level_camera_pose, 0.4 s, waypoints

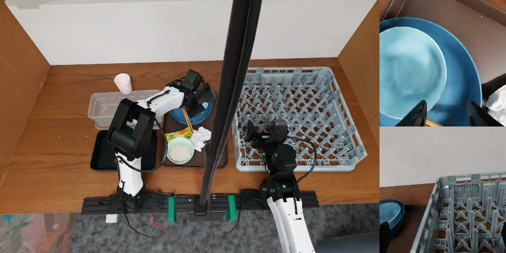R 257 714 421, -10 6 99, 99 12 9, 93. L 23 810 549, 31 89 33, 48 15 -87, 34. Camera 914, -1 87 50, 100 1 0
R564678355490506599599512509093 L506702387531589533548515413034

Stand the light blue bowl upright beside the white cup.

L510718392529590532545516412034
